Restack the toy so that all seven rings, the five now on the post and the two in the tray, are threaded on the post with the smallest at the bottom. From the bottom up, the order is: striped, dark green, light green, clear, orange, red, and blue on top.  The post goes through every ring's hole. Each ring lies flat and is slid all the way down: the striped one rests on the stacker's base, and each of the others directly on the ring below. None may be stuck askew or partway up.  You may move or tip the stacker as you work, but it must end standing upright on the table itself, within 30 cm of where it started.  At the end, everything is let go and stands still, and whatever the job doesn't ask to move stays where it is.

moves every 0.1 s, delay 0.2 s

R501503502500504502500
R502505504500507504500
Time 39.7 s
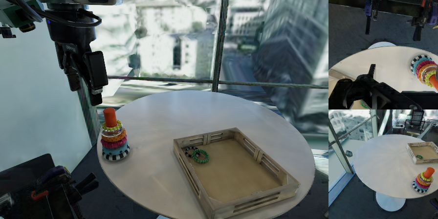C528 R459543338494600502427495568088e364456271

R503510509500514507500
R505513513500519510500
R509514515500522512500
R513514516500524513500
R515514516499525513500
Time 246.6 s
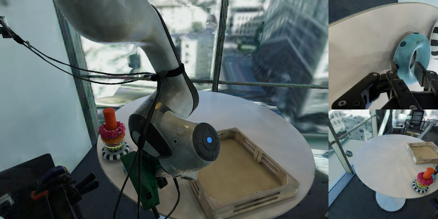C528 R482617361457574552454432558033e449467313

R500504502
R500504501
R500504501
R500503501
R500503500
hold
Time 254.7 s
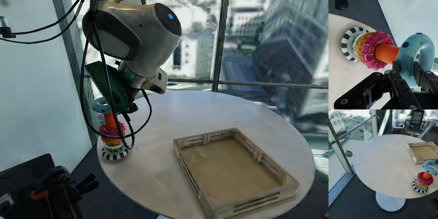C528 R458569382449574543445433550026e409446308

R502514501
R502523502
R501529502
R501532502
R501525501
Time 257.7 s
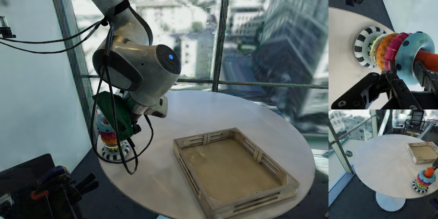C528 R459588383449574543444433549034e422450314

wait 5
R505493495
R510486490
R517477484
R521470478
R524465474
R525462472
R527461470
R528460469
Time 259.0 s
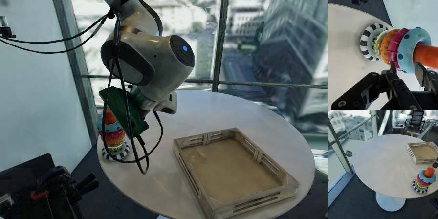C528 R466581378449574544443433548034e421450312

R524466473498501501540
R519471477498501501540
R510481484498501501540
R503488490498501501540
R499493494497501501531
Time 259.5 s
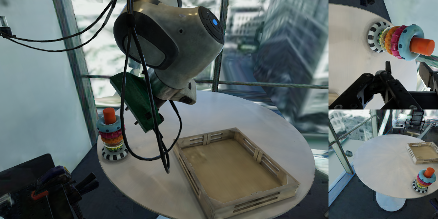C528 R477570369449574545443432547052e420449308

R497494495497500501522
R497494495497500501512
R497494495
R498495496
R498496497
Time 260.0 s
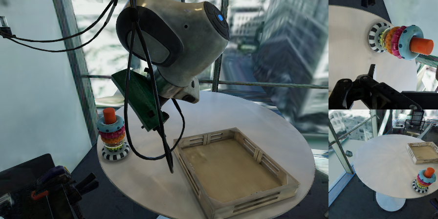C528 R477569368449574544444433548088e419449308

R499497499
hold
hold
R499502500
R499502500
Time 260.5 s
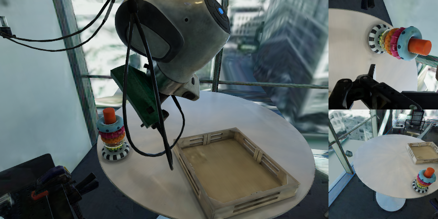C528 R477567367449574543444433549088e418448307

R499502499
R499502499
R499502499
R499502500
hold
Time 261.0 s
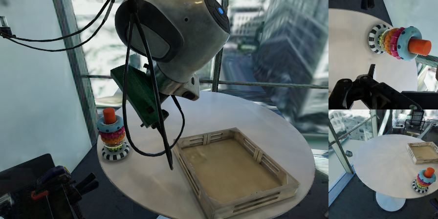C528 R477567367449574543444433549088e418448307

hold
hold
hold
hold
hold
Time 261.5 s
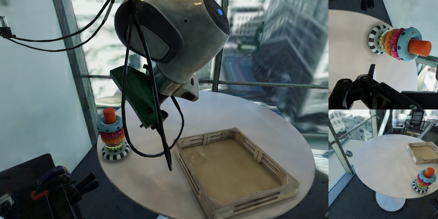C528 R477568367448574543444433549088e418448307

hold
hold
hold
hold
hold
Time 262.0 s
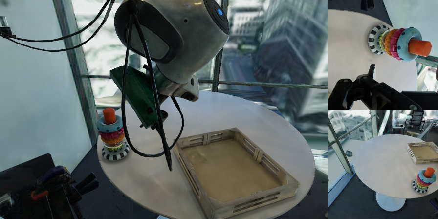C528 R477568367448574543444433549088e418448307

done
